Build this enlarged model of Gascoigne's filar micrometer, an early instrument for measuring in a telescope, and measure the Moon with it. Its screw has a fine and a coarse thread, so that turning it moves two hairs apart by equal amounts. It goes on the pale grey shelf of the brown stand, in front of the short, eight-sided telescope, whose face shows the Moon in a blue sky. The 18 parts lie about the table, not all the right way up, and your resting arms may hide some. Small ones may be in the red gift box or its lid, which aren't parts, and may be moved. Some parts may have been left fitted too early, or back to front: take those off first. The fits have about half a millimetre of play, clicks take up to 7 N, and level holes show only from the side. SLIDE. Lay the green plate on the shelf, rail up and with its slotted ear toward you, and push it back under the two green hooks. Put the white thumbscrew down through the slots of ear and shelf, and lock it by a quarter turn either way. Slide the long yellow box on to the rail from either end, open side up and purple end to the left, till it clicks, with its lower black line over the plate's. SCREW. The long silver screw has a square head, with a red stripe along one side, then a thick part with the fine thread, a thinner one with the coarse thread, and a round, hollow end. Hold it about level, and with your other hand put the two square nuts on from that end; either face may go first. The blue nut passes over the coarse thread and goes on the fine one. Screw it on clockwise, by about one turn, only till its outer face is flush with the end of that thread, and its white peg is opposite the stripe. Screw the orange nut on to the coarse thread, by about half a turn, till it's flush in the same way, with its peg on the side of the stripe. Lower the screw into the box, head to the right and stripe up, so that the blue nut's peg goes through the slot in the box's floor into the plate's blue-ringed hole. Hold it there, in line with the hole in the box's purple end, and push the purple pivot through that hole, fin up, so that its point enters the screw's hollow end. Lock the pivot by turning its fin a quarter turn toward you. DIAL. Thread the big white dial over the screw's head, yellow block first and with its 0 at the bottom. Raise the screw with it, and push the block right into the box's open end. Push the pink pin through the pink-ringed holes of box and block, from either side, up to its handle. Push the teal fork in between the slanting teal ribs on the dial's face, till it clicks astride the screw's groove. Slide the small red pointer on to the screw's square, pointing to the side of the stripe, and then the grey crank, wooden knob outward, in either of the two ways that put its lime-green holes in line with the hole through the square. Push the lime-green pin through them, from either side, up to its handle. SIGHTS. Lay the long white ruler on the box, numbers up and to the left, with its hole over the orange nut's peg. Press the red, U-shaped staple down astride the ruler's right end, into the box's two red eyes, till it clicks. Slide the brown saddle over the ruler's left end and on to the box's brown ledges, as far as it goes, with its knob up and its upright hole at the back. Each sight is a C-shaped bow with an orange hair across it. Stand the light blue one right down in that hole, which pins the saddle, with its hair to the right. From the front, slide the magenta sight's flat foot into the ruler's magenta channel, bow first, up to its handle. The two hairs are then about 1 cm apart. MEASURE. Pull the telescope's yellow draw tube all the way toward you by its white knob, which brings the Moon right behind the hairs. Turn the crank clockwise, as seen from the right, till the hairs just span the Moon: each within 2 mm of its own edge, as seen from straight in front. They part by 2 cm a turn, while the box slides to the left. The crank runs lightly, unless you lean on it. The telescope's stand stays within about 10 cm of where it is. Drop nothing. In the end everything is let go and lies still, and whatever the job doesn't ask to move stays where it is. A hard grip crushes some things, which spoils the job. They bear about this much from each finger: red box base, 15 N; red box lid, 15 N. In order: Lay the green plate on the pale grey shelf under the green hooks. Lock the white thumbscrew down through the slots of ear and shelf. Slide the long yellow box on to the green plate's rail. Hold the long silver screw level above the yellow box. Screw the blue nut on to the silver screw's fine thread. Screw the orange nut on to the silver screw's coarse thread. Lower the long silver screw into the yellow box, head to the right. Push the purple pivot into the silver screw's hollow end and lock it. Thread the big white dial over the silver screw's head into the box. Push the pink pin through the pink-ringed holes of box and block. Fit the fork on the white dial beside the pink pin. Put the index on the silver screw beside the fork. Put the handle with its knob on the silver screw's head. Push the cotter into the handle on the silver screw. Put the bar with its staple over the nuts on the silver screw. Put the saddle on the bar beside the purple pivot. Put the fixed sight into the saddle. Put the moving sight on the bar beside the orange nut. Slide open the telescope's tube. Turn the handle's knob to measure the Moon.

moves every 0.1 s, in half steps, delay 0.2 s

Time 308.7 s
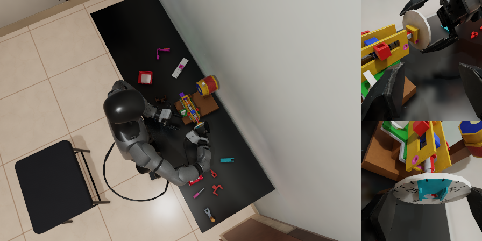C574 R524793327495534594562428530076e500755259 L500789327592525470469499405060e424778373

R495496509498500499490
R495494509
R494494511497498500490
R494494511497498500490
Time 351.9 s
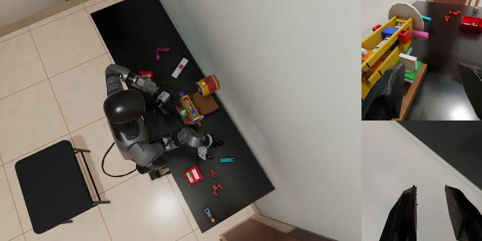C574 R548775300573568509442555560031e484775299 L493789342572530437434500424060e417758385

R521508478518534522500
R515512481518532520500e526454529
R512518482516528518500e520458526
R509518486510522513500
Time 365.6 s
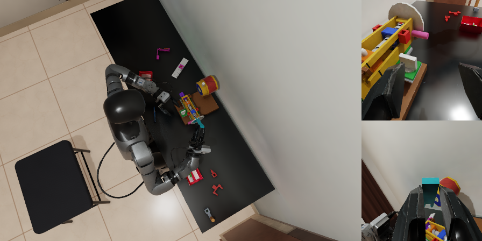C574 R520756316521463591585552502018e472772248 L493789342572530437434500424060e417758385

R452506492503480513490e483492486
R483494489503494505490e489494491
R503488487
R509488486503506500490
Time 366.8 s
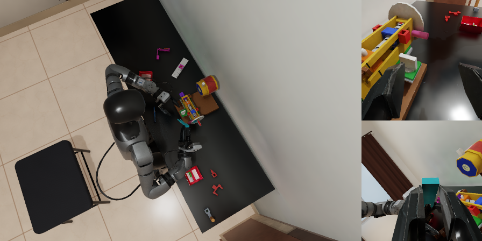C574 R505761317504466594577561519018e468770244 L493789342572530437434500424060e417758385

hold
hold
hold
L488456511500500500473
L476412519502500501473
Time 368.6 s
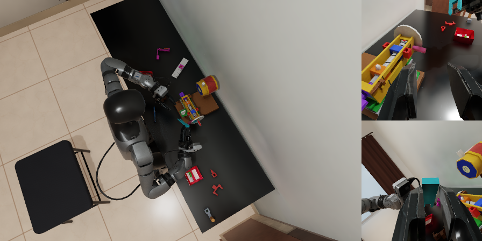C574 R506761317504465594577561519018e468770245 L491776343571524434434491426034e416749387

L505478463410514506500e533562491
L507480467410514506500e541562487
L507486469415516503500e550558484
L506494474425516503500e552552480
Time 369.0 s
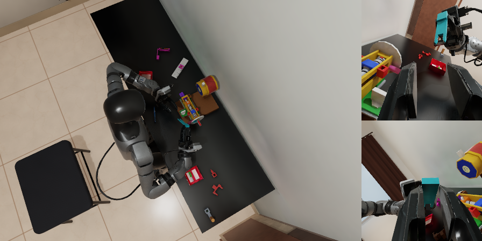C574 R506761317504465594577561519018e468770245 L492772337566492425429460442034e421758386

L505504475438514503500e552544480
L503510477452512502500e546534481
L501514480467508502500e540524483
L499514486480506502500e524514489
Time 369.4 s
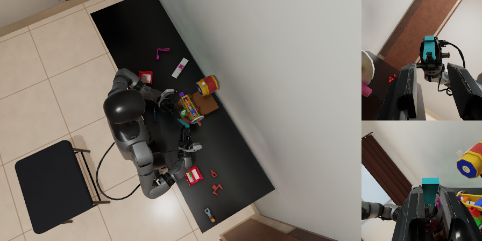C574 R506761317504465594577561519018e468770245 L494769332559459430425441471034e429767383

L496510492492504501500e509506495
L495504493
L497500495
L495500493
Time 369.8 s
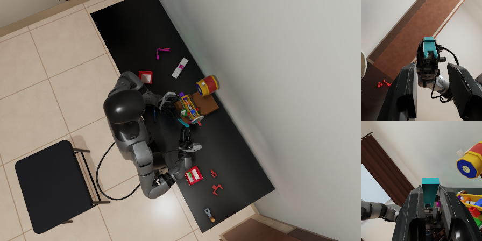C574 R506761317504465594577561519018e468770245 L495771330558452434424438479034e434770381

L495500493
L497500495
L497500497
hold
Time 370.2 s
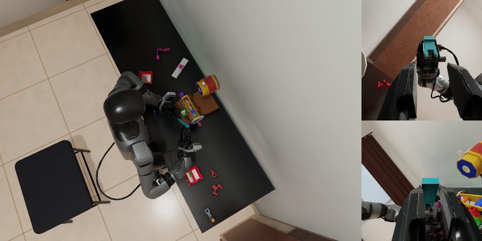C574 R506761317504465594577561519018e468770245 L495771330558452434424438480034e434770381

hold
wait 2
L511488486
L523476475
L527474470
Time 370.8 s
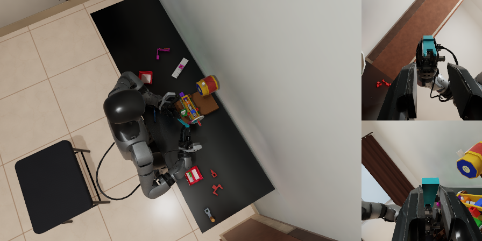C574 R506761317504465594577561519018e468770245 L495771329557451434424438480034e435770380

L522478469501502498500
L520482472
L519482474e509514486
L511490486e500512490
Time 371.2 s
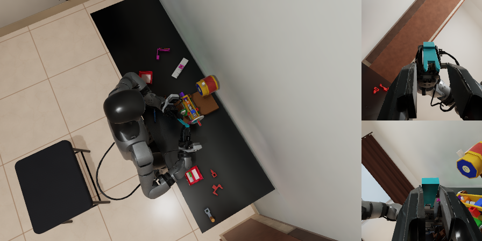C574 R506761317504465594577561519018e468770245 L499767325557451434424438481034e438770380

L505492494
L503496500
hold
hold
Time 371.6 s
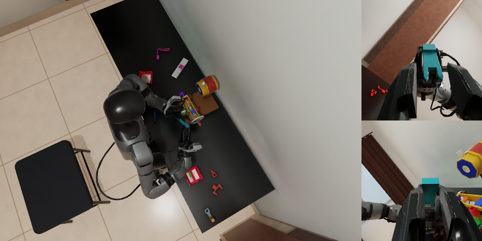C574 R506761317504465594577561519018e468770245 L501765322556451434424438481034e439772378

hold
hold
L500498500500500500467
L500500500500500500467
L500500500500500500481
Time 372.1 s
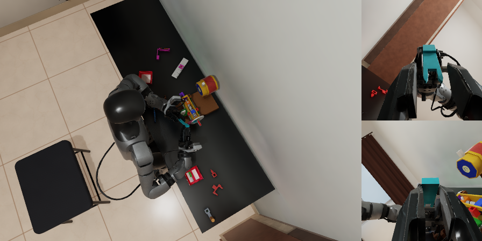C574 R506761317504465594577561519018e468770245 L501765322556451433424439481027e439772378

L500500500500500500484
L500500500500500500484
L500500500500500500484
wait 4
R500500500500500500522
R500500500500500500522
R500500500500500500517
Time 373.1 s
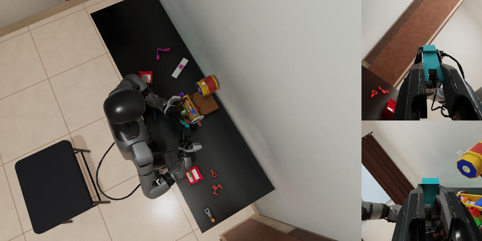C574 R506761317504465594577561519019e468770245 L501765322556451433424439480018e439772378

hold
hold
hold
hold
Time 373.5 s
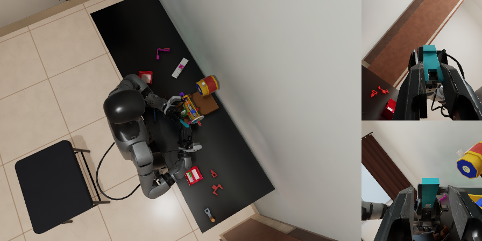C574 R506761317504465594577561519037e468770245 L501765322556451433424438480018e439772378

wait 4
L500500500525478469490
L500500500549454440490
L499500502567438418490
L496498502572436412490
L494496501573436410490
L494498501575436411490
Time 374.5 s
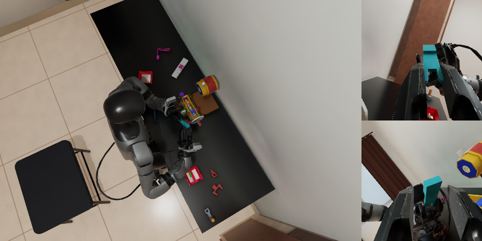C574 R506761317504465594577561519037e468770245 L502765322558451434419475447018e439775375

L496500499575436411490
L497500500575436411490
L499500502575436411490
L502502504576434413490
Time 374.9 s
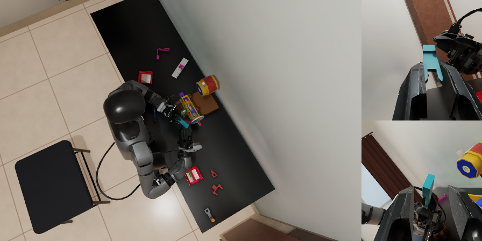C574 R506761317504465594577561519037e468770245 L501765322557450434449542425018e438778372

L503498503575434411490
L503496503573434410490
L503496503572434412490
L502496501572434412490
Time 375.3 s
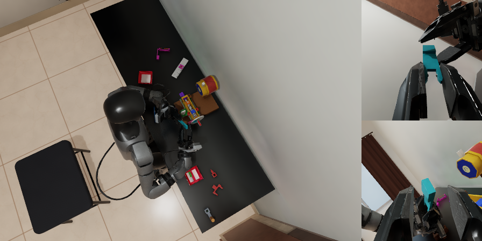C574 R506761317504465594577561519037e468770245 L500765322556451433509584446018e434782368

L500494500572434412490
L498492499572436409490
L497492497546458440490
L495492496522482469490
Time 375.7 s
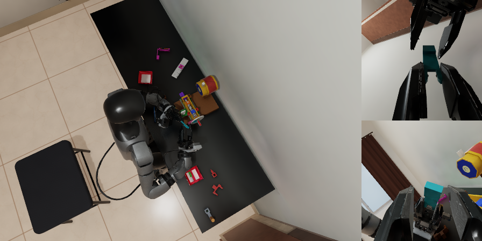C574 R506761317504465594577561519037e468770245 L501766322557452433564577500018e430784364

L494496492504498493490e499496507
L494496492
L495496493
L497494495494504501490
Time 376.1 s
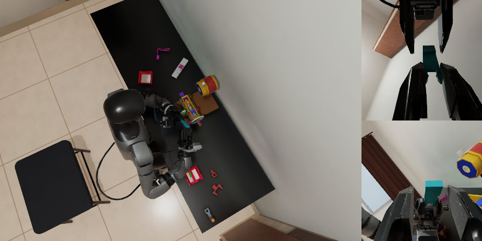C574 R506761317504465594577561519037e468770245 L501766322557452433576561521018e429785363

L497496497
L497498497
hold
hold
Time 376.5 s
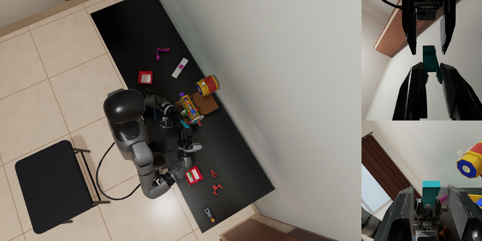C574 R506761317504465594577561519037e468770245 L501765322556451433577561519018e429784363

hold
hold
R503496500506504502486
R504490501513510503486
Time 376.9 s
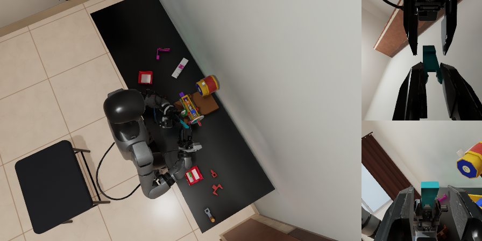C574 R506761317504465594577561519037e468770245 L501765322556451433577562519018e429784363

R503492500510510503492
R500496500504506501500
hold
hold
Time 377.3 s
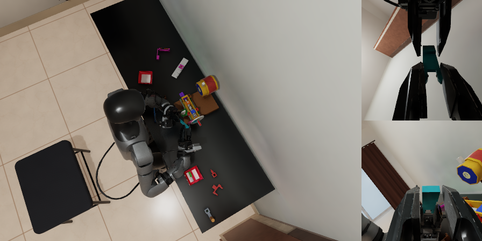C574 R506759317509460591577561519025e466772246 L501765322556451433577561519018e429784364

hold
hold
R500502500500500500475
R500502500500500500475
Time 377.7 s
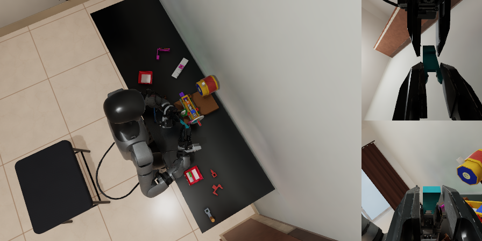C574 R506759317509460591577561519025e466772246 L501765322556451433577561519018e429784364

R500502500500498500483
R500500500500498500483
R500500500500498500483
hold
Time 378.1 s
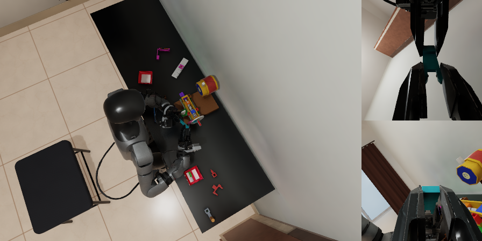C574 R506759317509460591577561519018e466772246 L500765322556451433577561519018e429784364

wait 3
L500500500500500500514
L500500500500500500512
L500500500500500500510
hold
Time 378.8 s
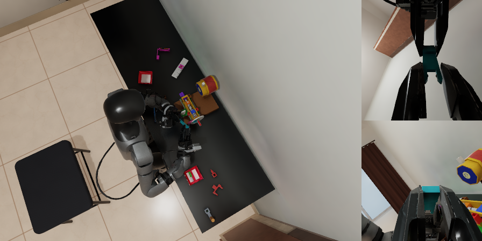C574 R506759317508460591577561520018e466772246 L501765322556451433577561519023e429784364

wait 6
R500498500498500493490 L494506508
R500498500496500489490 L487512516
R500498500495500483490 L484516523
R499498502497498482490 L483518527e484484529
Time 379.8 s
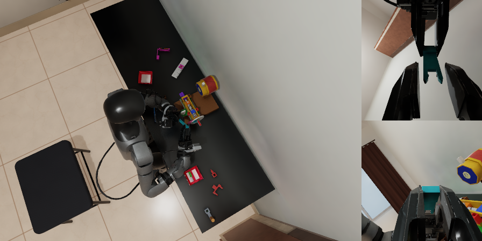C574 R506759318508461592578560519018e467772246 L500765322555451433577561518029e428784364

R499498502497498482490 L483520527e488480531
R500500500497500487490 L486518520
R500498500495500478490 L489516517491500508500
R500496500492498468490 L488520521486500514500
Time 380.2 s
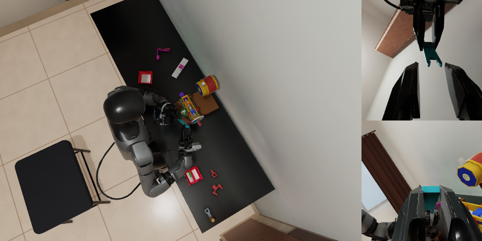C574 R506759318503462592583553519018e468771246 L497768326555451432577561519029e426782368

R500496500493498471490 L489520517486502514500
R500498500492498468490 L497516510481502520500
R502496501492498462490 L502514504474504525500e493496505
R502496501490498456490 L504514501468504533500e492496504
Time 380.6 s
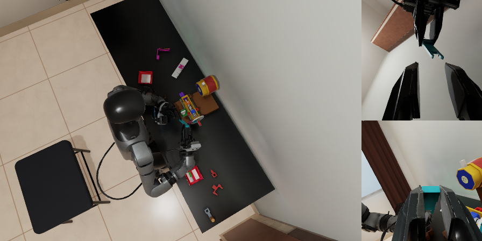C574 R506758318497465594590540518018e471771246 L495770329558449436573567513029e423781368

R502496501490498456490 L504514498467504535500
R502498501488496454490 L504512498465504533500
R502498501488496454490 L504514498467506535500
R502504501488498454490 L504512498465506533500
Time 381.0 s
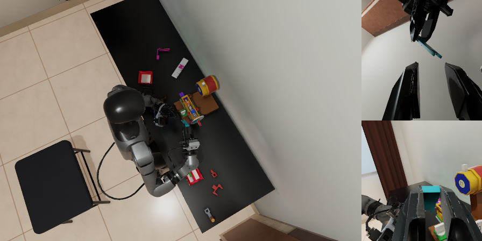C574 R506757319487473595597517518018e474770247 L495772329566449444561580499029e422781368

R503508503490498456490 L503512497465506533500
R504514501490498453490 L503512497466506532500
R504518501490498453490 L503512497466506532500
R504526501490498453490 L503512497465506533500
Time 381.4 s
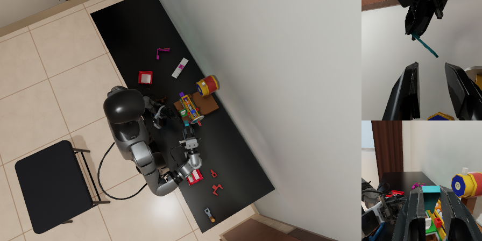C574 R506757319478483596598492521018e478769248 L496774329574452453544588480029e420781367

R504528501490498453490 L502512494465506533500
R504532501490498456490 L502512494465506533500
R503534503490498456490 L502512494466506532500
R505534504490496456490 L499512494465506533500
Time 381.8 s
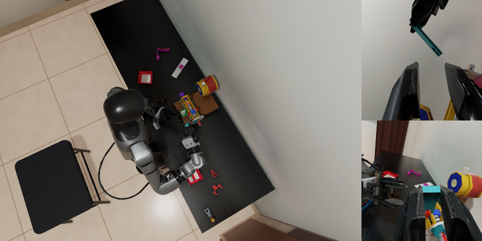C574 R506761319473497596591466524018e480769249 L497775329582458460527588462029e418781366

R502532504490496456490 L501510493465506533500
R503532503490496456490 L501510493465506533500
R503532503490498456490 L502510494466506532500
R503522503494498469490 L499510494478504521500
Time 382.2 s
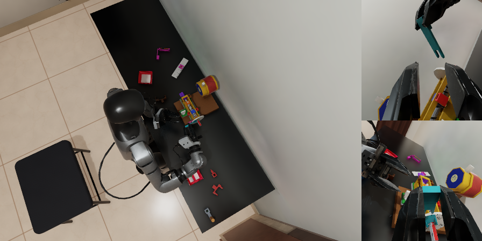C574 R506767320472510595578445529018e481770251 L498777329588467466509582444029e416782364

R504516508497498482490 L498508496483504515500
R506512512499500489490 L497508495487502513500
R504516514498500490490 L497506495487502513500
R504516514499500492490 L497506495488502511500
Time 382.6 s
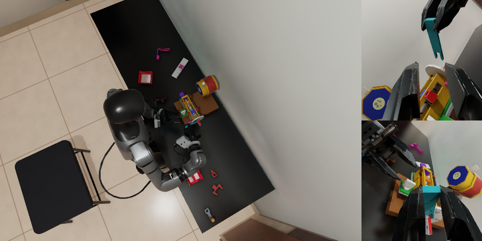C574 R506771321473519594567433532018e482771252 L499778329591473468499575433029e415782363

R506512512499500492490 L498506493490504510500
R506510512499500494490e508500506 L498506493490504510500
R504508511499500494490 L497506495492502509500
R502506507 L498508493483502517500
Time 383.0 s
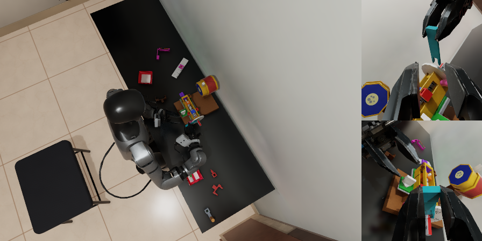C574 R507773323474522594563430534018e483772254 L499778329592477469494570429029e414782362

R503502503 L499512494474504525500
L501512493468506530500e494498498
R503498503 L501512496466506532500
L501512493465506533500
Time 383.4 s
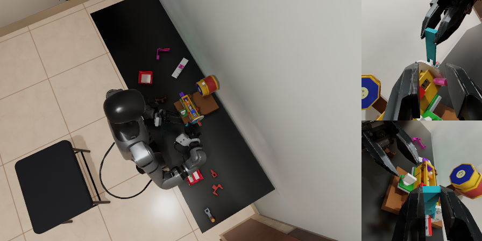C574 R507774323474523594562429534018e483772255 L499779328594483470486561422029e413782361

L499514492465506533500
L499514494465504533500
L501514496466504532500
L501512496466506532500
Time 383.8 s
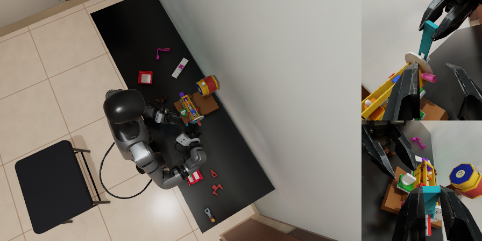C574 R507774324474523594562429534018e483772255 L500781328595495470474540412029e413782361

L499514494466506532500
L499514494465506533500
L499512494465504533500
L498510496477504522500
